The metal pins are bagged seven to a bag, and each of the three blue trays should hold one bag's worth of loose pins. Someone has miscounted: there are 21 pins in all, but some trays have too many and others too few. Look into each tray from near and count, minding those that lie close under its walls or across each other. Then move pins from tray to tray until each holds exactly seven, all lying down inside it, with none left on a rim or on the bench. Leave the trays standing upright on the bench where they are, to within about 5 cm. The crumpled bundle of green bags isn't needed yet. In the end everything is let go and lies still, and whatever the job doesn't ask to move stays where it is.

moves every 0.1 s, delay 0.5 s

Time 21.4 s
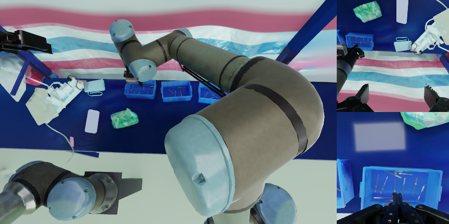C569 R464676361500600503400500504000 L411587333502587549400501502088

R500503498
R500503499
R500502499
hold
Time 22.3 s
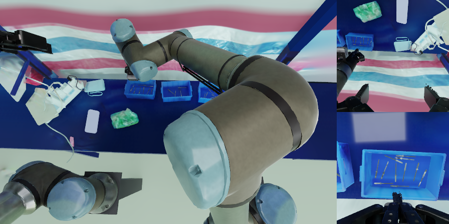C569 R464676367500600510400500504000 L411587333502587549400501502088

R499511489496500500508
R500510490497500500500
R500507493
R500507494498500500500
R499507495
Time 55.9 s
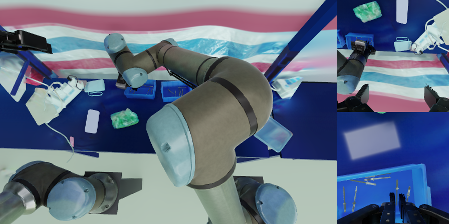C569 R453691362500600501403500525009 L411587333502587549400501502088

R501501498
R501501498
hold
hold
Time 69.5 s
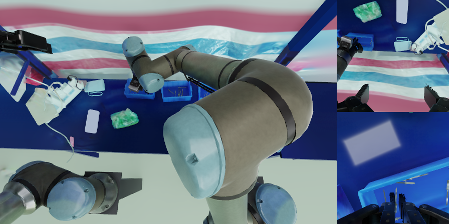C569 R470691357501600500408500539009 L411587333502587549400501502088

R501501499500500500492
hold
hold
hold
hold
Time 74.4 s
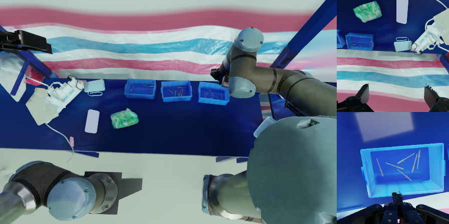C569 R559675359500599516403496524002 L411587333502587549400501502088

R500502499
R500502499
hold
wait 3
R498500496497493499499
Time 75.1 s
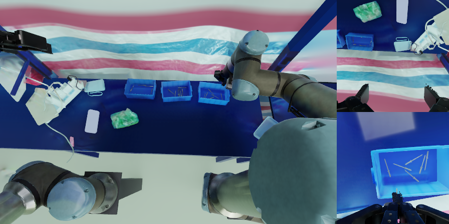C569 R562676357500599517403496523002 L411587333502587549400501502088

R497501492494487498499
R496501490492482498499
R495502490492482498499
R495505491492483499499
R495509492493485499499
R497512495495490499499
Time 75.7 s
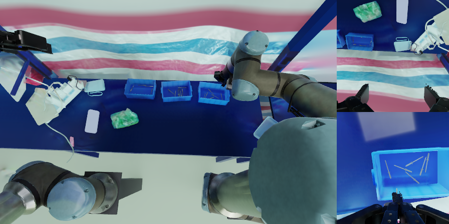C569 R562676356500599515402497519002 L411587333502587549400501502088

R498513497497493499499
R499513499499496500499
R499513499
R499514499
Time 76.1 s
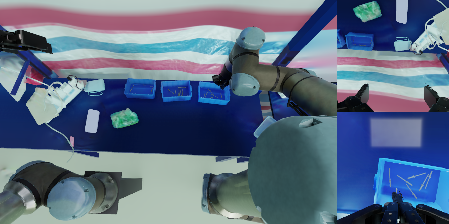C569 R561678352500600505400500498002 L411587333502587549400501502088

R500515500
R500514500
R500512500
R499509500
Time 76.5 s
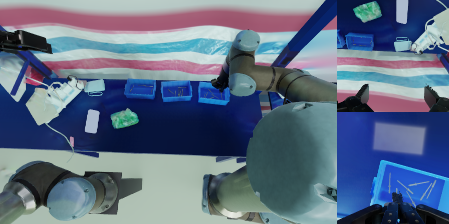C569 R560682351500600501401500489002 L411587333502587549400501502088

R499508500
R499505500
R500504500
R500502500499499500514
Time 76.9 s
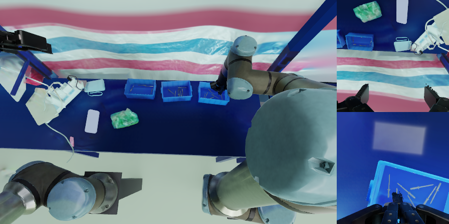C569 R560687351500600501401500489002 L411587333502587549400501502088

R500501500499499500508
R499500500499500500507
R499499501500500500495
R500497501
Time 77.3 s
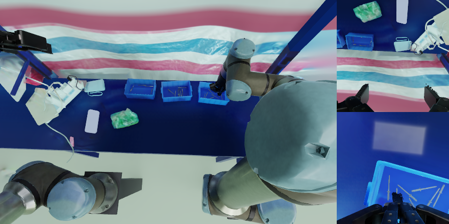C569 R560690351500600501401500489002 L411587333502587549400501502088

R500496501
R500492501
R500489501
R500485501
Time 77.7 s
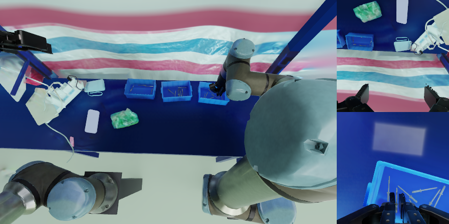C569 R560691351500600500401500488009 L411587333502587549400501502088

R500484501
R500483501
R500483501
R500483501
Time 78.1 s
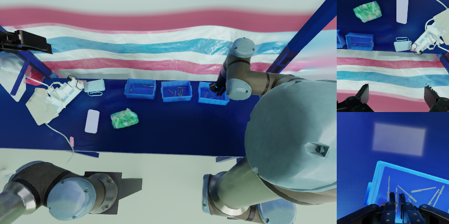C569 R560690351500600500401500488009 L411587333502587549400501502088

R500483501
R500483501501500500540
R500482501501500500540
R500488501501500500540
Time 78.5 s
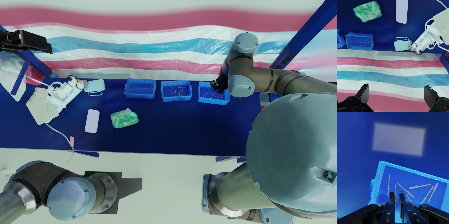C569 R560684351500600500401500488009 L411587333502587549400501502088

R500494501500500500536
R500499501500500500523
R500499501500500500509
hold
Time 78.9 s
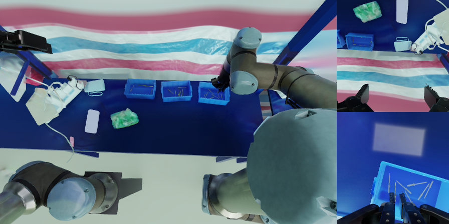C569 R560679351500600500401500488017 L411587333502587549400501502088

hold
R504492502501501500500
R515472504504502502500
R532443505508504505500
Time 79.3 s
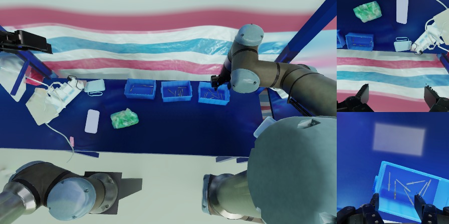C569 R560677351500600500401500488060 L411587333502587549400501502088

R547415503512505507500
R555395494515506506500
R556383481518506505500
R550379467519506503500
R540384457520506500500
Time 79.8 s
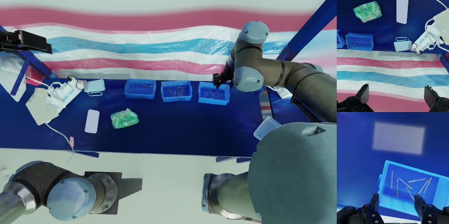C569 R562674351499600501401500489060 L411587333502587549400501502088

R525397453519505498500
R512416455516504496500
R502437463512503496500
R498462476508502497500
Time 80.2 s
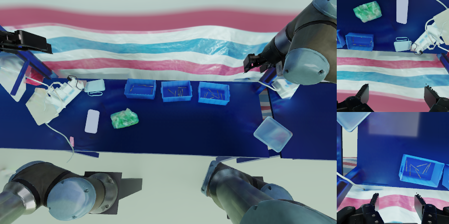C569 R582634348492597522400493496060 L411587333502587549400501502088

R498483489504501499500
R500496497
hold
hold
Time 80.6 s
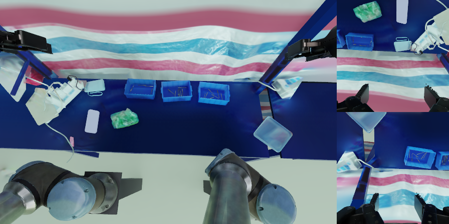C569 R591598332497590544400496500060 L411587333502587549400501502088

hold
hold
hold
hold
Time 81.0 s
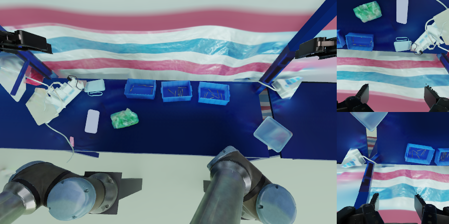C569 R590591328499588548400498501060 L411587333502587549400501502088

hold
hold
hold
hold
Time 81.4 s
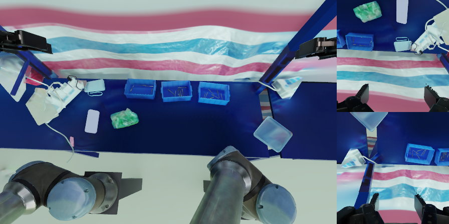C569 R590591327499588548400498502060 L411587333502587549400501502088

hold
hold
hold
hold
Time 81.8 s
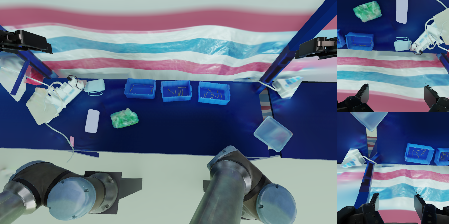C569 R590591327499588548400498502060 L411587333502587549400501502088

done
